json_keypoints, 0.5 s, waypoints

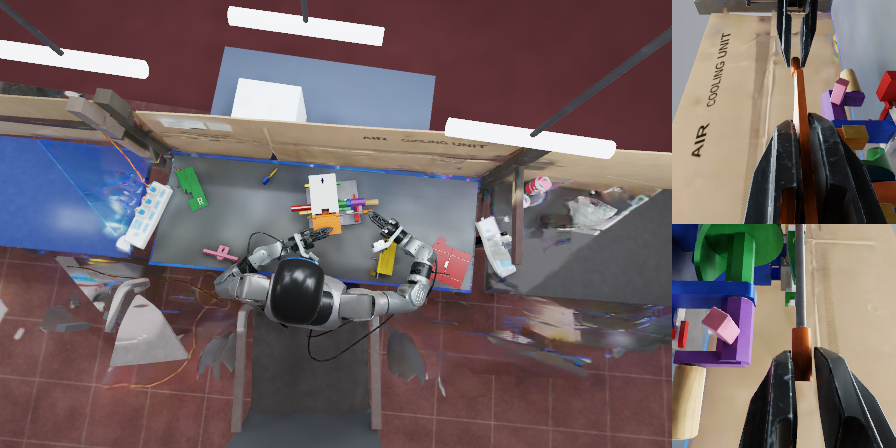R 279 -150 119, 49 87 2, -2 -1 100, 10. L 206 -32 124, 50 -86 -1, 0 0 -100, 4. Camera 55 -72 1270, 15 2 -99, 15 -99 0
{"right": {"points": [219.8, -254.2, 117.4, 279.2, -149.7, 104.6, 278.7, -150.0, 134.2]}, "left": {"points": [146.1, 72.0, 124.3, 206.3, -31.8, 111.7, 206.3, -31.9, 135.6]}}

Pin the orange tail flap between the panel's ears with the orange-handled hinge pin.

{"right": {"points": [217.3, -247.4, 118.0, 276.8, -143.0, 110.4, 276.5, -143.2, 130.3]}, "left": {"points": [146.5, 72.2, 124.2, 206.5, -31.7, 113.5, 206.5, -31.8, 133.5]}}
